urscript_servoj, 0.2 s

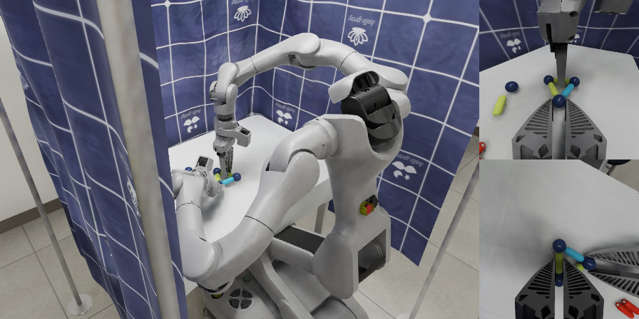R joints 38 -3 -123 -71 -2 52 52, 458 49 32, 0 0 -100, -43 90 0, 16. L joints 97 59 -15 -134 -38 40 -37, 420 127 26, 41 -67 -62, -85 -52 0, 31. Camera -465 763 889, 63 -53 -56, -65 -76 0
servoj([0.6599, -0.0473, -2.1462, -1.2384, -0.0424, 0.9149, 0.9053]) # right
rq_move(220) # right
servoj([1.6969, 1.0378, -0.2591, -2.3386, -0.6658, 0.7045, -0.6454]) # left
rq_move(188) # left

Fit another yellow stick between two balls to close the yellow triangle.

rq_move(254) # right
rq_move(204) # left
